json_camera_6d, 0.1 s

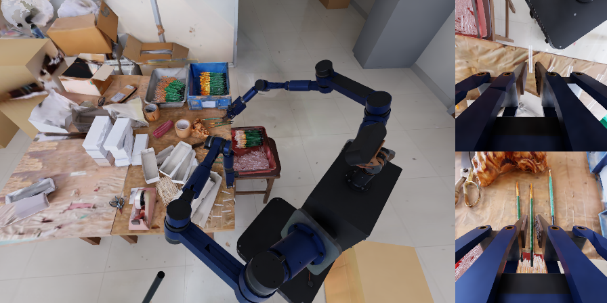R -20 -216 1467, -64 53 56, -15 -79 59, 13. L 5 179 1175, 1 60 80, 20 78 -59, 13. Camera 1077, -1 -60 -80
{"right": {"position": [-0.020, -0.216, 1.467], "rotation": [-0.754, -0.298, -0.585, -0.145, -0.794, 0.591], "gripper": 0.013}, "left": {"position": [0.005, 0.179, 1.175], "rotation": [0.979, -0.168, 0.117, 0.205, 0.782, -0.588], "gripper": 0.013}}

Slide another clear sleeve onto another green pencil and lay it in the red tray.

{"right": {"position": [-0.022, -0.215, 1.469], "rotation": [-0.754, -0.299, -0.585, -0.144, -0.794, 0.591], "gripper": 0.014}, "left": {"position": [0.005, 0.180, 1.177], "rotation": [0.980, -0.163, 0.115, 0.199, 0.785, -0.586], "gripper": 0.015}}
